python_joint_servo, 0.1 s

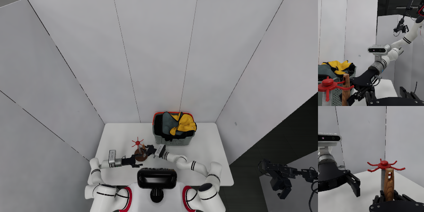R joints 34 102 -143 -86 -118 -4 161, 369 114 191, 42 85 -32, 90 -44 0, 24. L joints -14 -104 70 41 74 110 -66, 265 133 225, 13 -99 -4, -99 -13 4, 63. Camera -83 -23 1257, 65 2 -76, 0 -100 -2
right.servo_j([0.595, 1.773, -2.490, -1.509, -2.058, -0.069, 2.806])
right.gripper.move(0.024)
left.servo_j([-0.245, -1.814, 1.214, 0.716, 1.285, 1.926, -1.148])
left.gripper.move(0.063)

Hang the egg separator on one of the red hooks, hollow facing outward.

right.servo_j([0.615, 1.786, -2.496, -1.485, -2.052, -0.057, 2.808])
right.gripper.move(0.000)
